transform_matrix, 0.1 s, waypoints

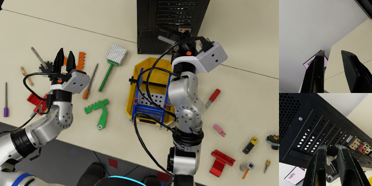R 469 -35 299, 96 13 -23, -11 -63 -77, 13. L 357 260 241, 96 27 9, 24 -63 -74, 24. Camera 81 -28 942, 31 10 -95, 30 -96 0
right matrix: 0.243 -0.105 0.964 0.469 -0.768 -0.628 0.125 -0.035 0.593 -0.771 -0.233 0.299; gripper: 0.013
left matrix: 0.144 0.242 0.959 0.357 -0.730 -0.628 0.268 0.260 0.668 -0.739 0.086 0.241; gripper: 0.024

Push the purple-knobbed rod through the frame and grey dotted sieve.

right matrix: 0.310 -0.252 0.917 0.481 -0.848 -0.509 0.147 -0.073 0.429 -0.823 -0.372 0.284; gripper: 0.000
left matrix: 0.145 0.248 0.958 0.357 -0.734 -0.622 0.272 0.260 0.663 -0.743 0.091 0.242; gripper: 0.023
